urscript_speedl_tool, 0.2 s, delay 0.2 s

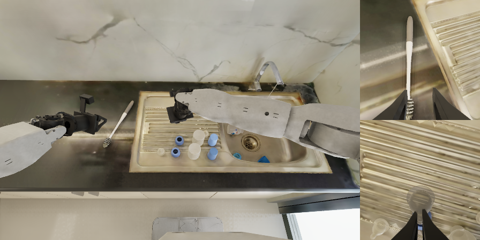R -10 713 411, -14 97 19, 96 8 27, 5. L -326 645 366, 32 77 56, 93 -13 -36, 29. Base. Head 0 60. Camera 812, 0 87 50, 100 0 0

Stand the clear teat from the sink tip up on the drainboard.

speedl(in_tool([-0.008, -0.062, 0.099, -0.12, -0.17, -0.02]), a=5) # right
rq_move(252) # right
speedl(in_tool([0.000, 0.000, 0.000, 0.00, 0.00, 0.00]), a=5) # left
rq_move(171) # left
set_base([0.000, 0.000, 0.00])
set_head([0.00, 0.00])
